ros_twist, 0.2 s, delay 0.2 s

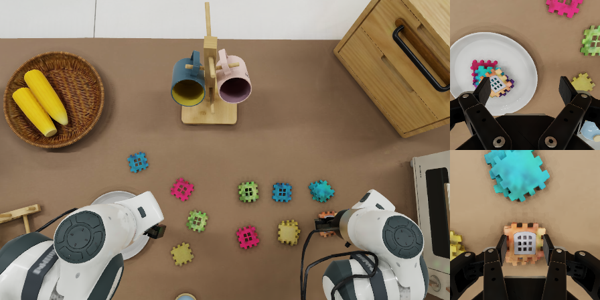R 416 -295 19, 0 2 -100, 7 -100 -2, 51. L 434 213 116, -1 2 -100, -32 -95 -2, 87. Camera 487 4 911, 15 -1 -99, -2 -100 1

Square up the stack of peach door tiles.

right_twist: {linear: {x: -0.003, y: 0.013, z: -0.004}, angular: {x: 0.00, y: 0.03, z: -0.55}}
right_gripper: {position: 0.041}
left_twist: {linear: {x: 0.000, y: 0.000, z: 0.000}, angular: {x: 0.00, y: 0.00, z: 0.00}}
left_gripper: {position: 0.087}
